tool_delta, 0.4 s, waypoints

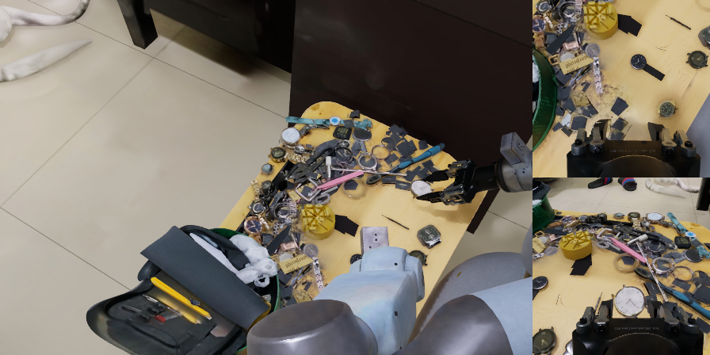R 331 1077 697, -71 66 25, 34 1 94, 46. L 162 1043 428, 0 96 29, 100 0 -1, 56. Camera 1149, 0 83 56, 100 0 0

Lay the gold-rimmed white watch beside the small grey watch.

R485415494537501466455 L500500500500500500501
